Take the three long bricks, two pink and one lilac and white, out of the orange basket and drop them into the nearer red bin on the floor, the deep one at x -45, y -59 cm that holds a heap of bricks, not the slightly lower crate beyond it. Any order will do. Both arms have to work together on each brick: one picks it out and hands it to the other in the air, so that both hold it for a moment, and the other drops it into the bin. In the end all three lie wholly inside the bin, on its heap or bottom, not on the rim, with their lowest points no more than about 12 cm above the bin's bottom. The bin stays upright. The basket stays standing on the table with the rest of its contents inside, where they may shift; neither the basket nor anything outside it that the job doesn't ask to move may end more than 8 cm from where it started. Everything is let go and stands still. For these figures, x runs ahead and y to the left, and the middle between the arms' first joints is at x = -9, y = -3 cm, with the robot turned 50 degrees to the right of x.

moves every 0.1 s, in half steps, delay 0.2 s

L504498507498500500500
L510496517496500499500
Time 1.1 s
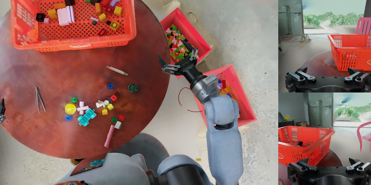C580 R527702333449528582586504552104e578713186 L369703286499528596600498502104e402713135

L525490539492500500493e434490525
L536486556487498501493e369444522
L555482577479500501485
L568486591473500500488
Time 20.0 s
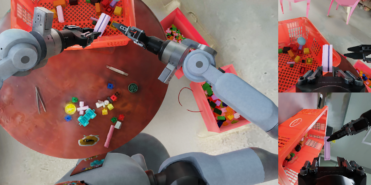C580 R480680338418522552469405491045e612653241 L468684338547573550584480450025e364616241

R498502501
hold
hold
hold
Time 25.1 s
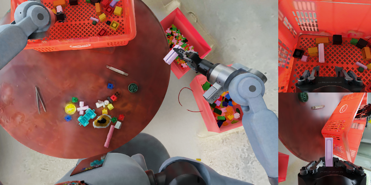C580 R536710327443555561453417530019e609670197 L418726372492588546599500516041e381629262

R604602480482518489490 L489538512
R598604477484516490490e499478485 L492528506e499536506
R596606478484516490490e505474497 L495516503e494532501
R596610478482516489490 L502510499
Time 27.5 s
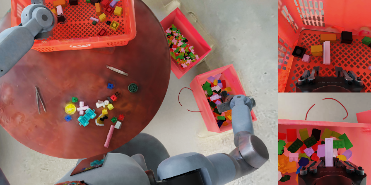C580 R621847308501595531465471589019e593708231 L415738375490589545598501520041e381643265

R507516496
R502506499
hold
R496502499
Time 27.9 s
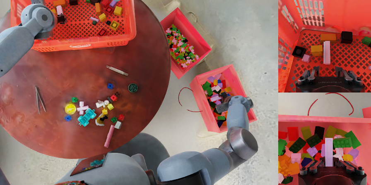C580 R623853308503595530467472590019e587713237 L415738375490589545598501520041e381643265

R496502499
R496502499
R496502499
hold
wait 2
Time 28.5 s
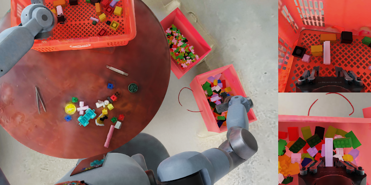C580 R623853308503595530467472590019e587713237 L415738375490589545598501520041e381643265

R500500500498500500528 L500504502
R500500500498500500528 L500508502
R498488501500500502524 L501516504
R498476500501498502508 L502524507
R497446505504496501500 L502528507
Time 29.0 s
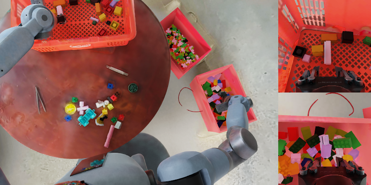C580 R623853308503595530467473590041e588712236 L414739376490589545598501520041e381644265

R490424508506496501500 L501528504
R474390514509492506500 L500522510
R464368514510488509500 L498518516
R459358517511486507500 L495510521
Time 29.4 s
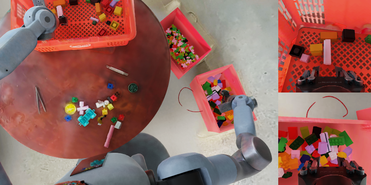C580 R622841308501595532466470589045e597703227 L414744377490589545598501520041e383646266

R447364516511486507500e561368478 L494504525
R437370513512484509500e549366492 L495500519
R432372510512484509500 L497502514
R428376507510486509500 L501502506500500500460
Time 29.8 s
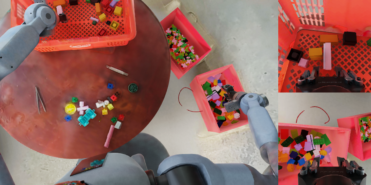C580 R616816311494592539462462584045e609682219 L413745380490589544598501520041e385648268

R423376512512484509500 L501502502500500500460
R422376516514484510500 L502502500500500500473
R424376514514486510500 L502502500500500500484
R419376519514486510500 L504492499500502500484
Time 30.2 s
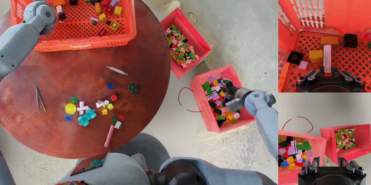C580 R602790314484587547456451576045e614663213 L413745382490589545598501521018e386649269

R417378521516486510500 L505484497500502500484
R413380520516484510500 L503460497500504498490
R411382517514484510500 L501442496503506497490
R408382521516486510500 L503414495505510497490
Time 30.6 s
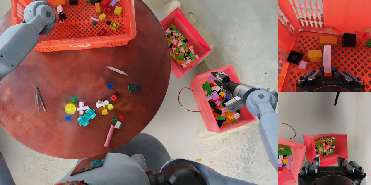C580 R585762318472580554453440564045e611660198 L413744381490589544598501519018e386647268

R409384519516486510500 L511400488505514495490
R407386516516484510500e498488489 L535382476508520492490
R407386518516484510500e500488500 L554376458511526490490
R403392517516484510500 L580386441511532488490
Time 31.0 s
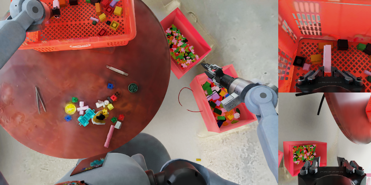C580 R569742321462572558452431554045e609660192 L414730380495589546599498513018e380640264

R401394519516482510500 L593400430511534488490
R396396520516482510500 L603418422511534490490
R394398521518482511500 L606428419511534488490e474456456
R390402522518482511500 L611434418511534488490e479458460
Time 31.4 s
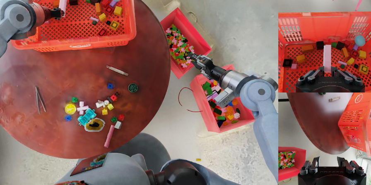C580 R548717325448560561453421539045e610660194 L430706367514584552599490490018e369628253

R388406522518482511500 L602440418511532490490
R383412523520482511500 L600446421509530490490
R379418524519482513500 L594446428509528490490
R373432522519480513500 L576454442508524492490
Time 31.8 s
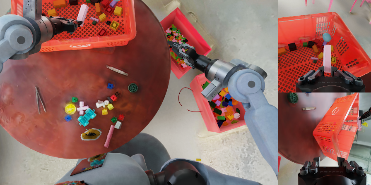C580 R526697330437548561456413522045e612660204 L451694351533578552593483467018e364622245

R369444522519480513500 L561464453508518494490e504466484
R375462521516480510500 L538476470505512497490e510460486
R382476520516482510500 L522486479502508500490
R408488521512488509500 L510494492
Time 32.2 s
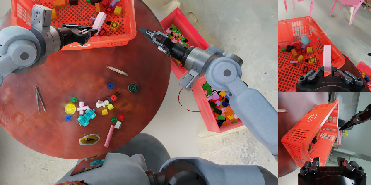C580 R499683335424532557463407503045e614658222 L466685340546573550585480452018e363619242

R426500515509490506500 L505498495
R453504513505494503500 L502498499e515462491
R471506507502496500500 Le519454488
R488502505
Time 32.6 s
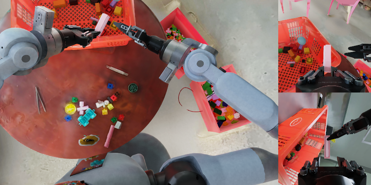C580 R481680339418522552469405491045e613652241 L468685338547573549584480450018e364616241

R498502501
hold
hold
hold
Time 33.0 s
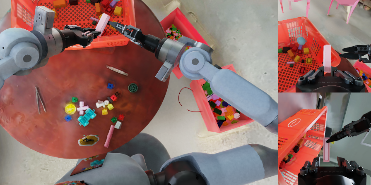C580 R479680339417521551470405490045e612651245 L468684338547573549584480450018e366612240

hold
hold
hold
hold
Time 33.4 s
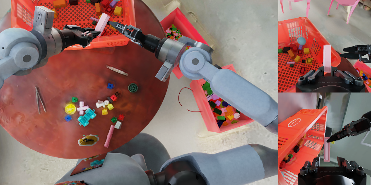C580 R479680339417521552469405490045e612651245 L468684338547573550584480450018e366611240

hold
R488504507
R478508515
R461512523500498502492
R453516534500498502492
R463516526498500500493
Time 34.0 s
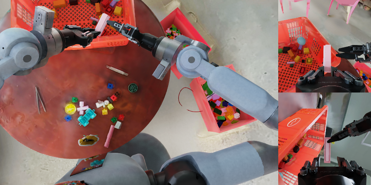C580 R475681342417521551470405490044e610649250 L468684338547573550584480450018e367611240

R477510517
R490504508500500500462
R497502503500500500463
R500500500500500500475
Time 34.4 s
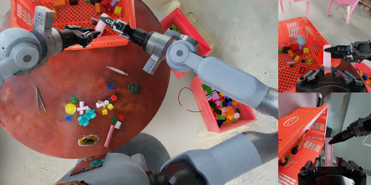C580 R469684346417521551470405490031e606646259 L468684338547573550584480450018e367611240

R500500500500500500483
R500500500500500500483
R500500500500500500483
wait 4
L500500500500500500525
L500500500500500500525
L500500500500500500521
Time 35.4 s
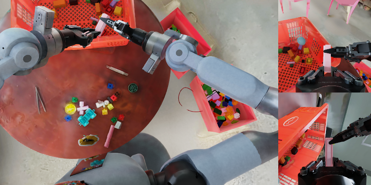C580 R469684346417521551470405490018e606646260 L468684338547573550584480450019e367611240

L500500500500500500507
hold
hold
hold
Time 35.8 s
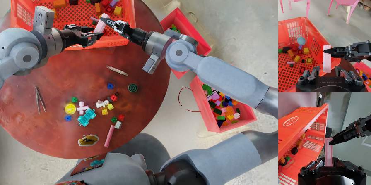C580 R469684346417521551470405490018e606646260 L468684338547573550584480450042e367611240

hold
L497494495
L494488492
R511500497 L479474485
R522500493496502499490 L471464476e489466454
R549502485493506496490 L447460475e479468435
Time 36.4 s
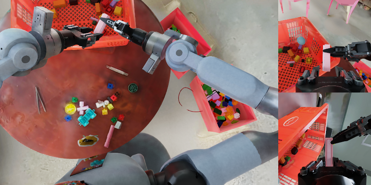C580 R469684346417522551470405490018e606647258 L467683337547573549584480450042e366610238

R568500475493508494490 L420466474
R599504467489512493490 L410476482
R618510457485514492490 L420484482
R623518458486516490490 L435490486e484490447
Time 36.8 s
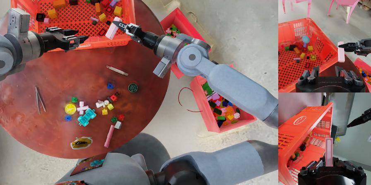C580 R479686344420527553466406496018e610649249 L457676332547573549584480449042e361606228

R622526458486516490490 L449492492e496478456
R619540459486516490490 L460494496
R617552461486516490490 L472496497
R614562462484514490490 L488496499e514474485
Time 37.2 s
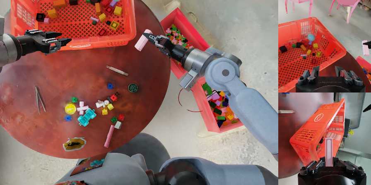C580 R508692334430540559459410513018e614659218 L443674329547573549584480449042e357605217

R613568466484516490490e480518415 L494498501e523460489
R614576470484518488490e479512427 L493500502
R609582467484516490490 L493500502
R605590466484516490490 L498500501e522468493
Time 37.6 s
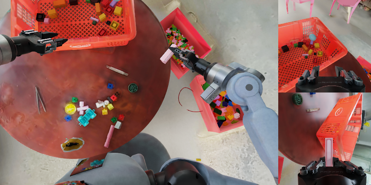C580 R532706327440552560454416527018e611663198 L441673328547573549584480449042e359601214

R605594468484516490490 Le531460493
R598596468484514490490 L494500501
R600600471484516490490
R596602470483516492490e501476494 Le530464495
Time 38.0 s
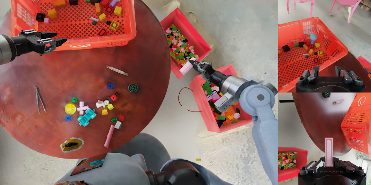C580 R551722321450562560451422540018e608662188 L441673328547573549584480450042e362597214

R594604469483516492490e505472505 Le539456493
R592610469484514490490 L493500502
R590610469484514490490
R588610470484516490490 Le532466495
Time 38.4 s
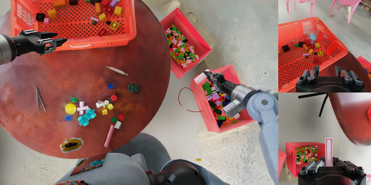C580 R573745314462573557451432555018e608659187 L441673328547573549584480450042e366593213

R587610474486516490490 Le538460495
R582612475486514490490e516500545 L496498501
R584614475486514490490e518504554
R581616472486512490490
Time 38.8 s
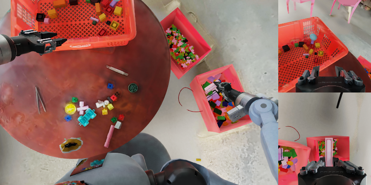C580 R590768308474581552453442567018e610660193 L441674328547573549584480450042e369589213

R581618472486514490490 Le536468496
R576620475486514490490 Le540466497
R571622478486514490490 L494500501
R567624479486512490490
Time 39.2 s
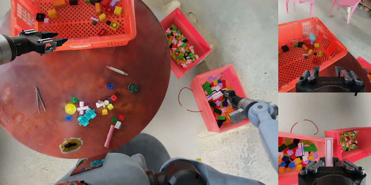C580 R606792303484588545456452576018e612663204 L441673328547573549584480450042e372587213

R563626485488512491490
R556628489490512491490 Le531476499
R547632487490512491490 Le535472498
R537624493491512494490
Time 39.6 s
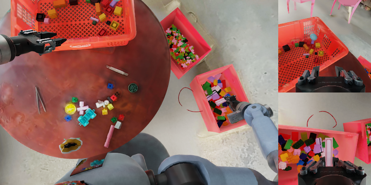C580 R619819298493592538460463584018e610678215 L441673328547573549584480450042e374585212

R530616497491512494490
R525594500493510494490
R518574500497508497490 Le525482500
R518546500497506497490 Le529480501
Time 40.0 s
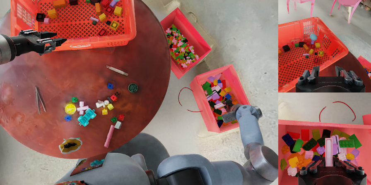C580 R624841296500595532464470588018e600699221 L441673328547573549584480450042e377583212

R513530497
R508512502
R502504500
hold
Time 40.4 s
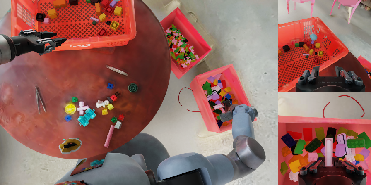C580 R627853295503596529466473590018e592710229 L441673328547573549584480450042e380581212

hold
hold
hold
hold
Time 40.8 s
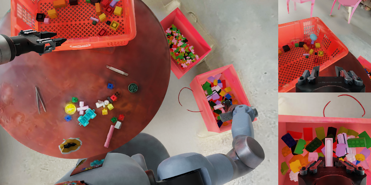C580 R627853295503596529467473590018e591710229 L441673328547573549584480450042e380580212

hold
R498500500500500500532
R498500500500500500532
R500500500500500498528
R502500499500500498510
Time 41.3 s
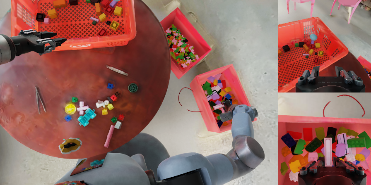C580 R627853295503596529467473590022e591710229 L441673328547573549584480450042e381580212

hold
hold
hold
hold
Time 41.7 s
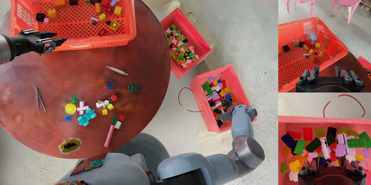C580 R627853295503596529466473590050e592710228 L441673328547573549584480450042e381580212

R500492500
R498482500
R498458501
R493438502
R487412503
R479396503
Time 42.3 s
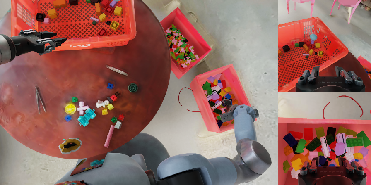C580 R627848295504596529467474591050e596704224 L441673328547573549584480450042e381580212

R477398503
R475406502
R480424497
R484438498e526430502
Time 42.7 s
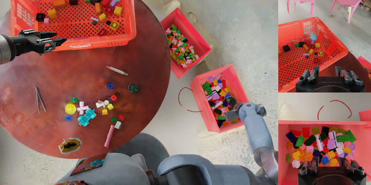C580 R626830295504595530467473591050e606689216 L441673328547573549584480450042e381580212

R488462497e517450504
R494476499
R496490499
R500496502
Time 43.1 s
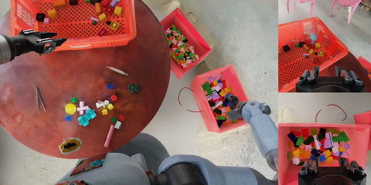C580 R623817295503596529466473590050e611675215 L441673328547573549584480450042e381580212

hold
hold
hold
hold
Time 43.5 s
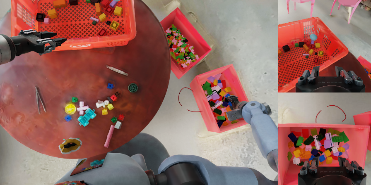C580 R623816294503596529466474590050e612674215 L441673328547573549584480450042e381580212

hold
hold
hold
hold
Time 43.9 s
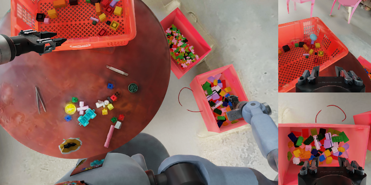C580 R623816294503596529466473590050e612674215 L441673328547573549584480450042e381580212

hold
hold
hold
hold
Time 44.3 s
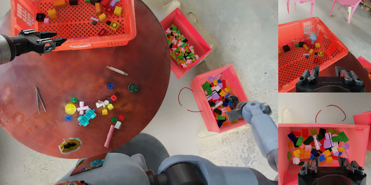C580 R623816295503596529466473590050e612674215 L441673328547573549584480450042e381580212

hold
hold
hold
hold
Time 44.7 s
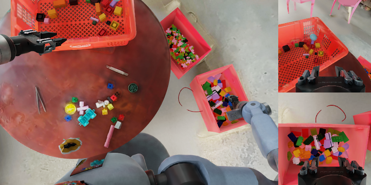C580 R623816295503596529466473590050e612674215 L441673328547573549584480450042e381580212

done
